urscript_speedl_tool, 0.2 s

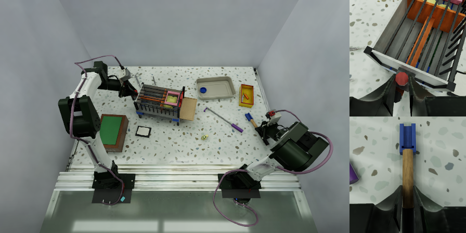R 475 837 393, -28 53 80, 94 -2 34, 16. L -211 700 543, 89 42 19, 21 0 -98, 17. Camera 860, 0 87 49, 100 0 0

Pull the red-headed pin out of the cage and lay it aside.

speedl(in_tool([0.000, 0.000, 0.000, 0.00, 0.00, 0.00]), a=5) # right
rq_move(255) # right
speedl(in_tool([0.000, 0.000, 0.000, 0.00, 0.00, 0.00]), a=5) # left
rq_move(255) # left
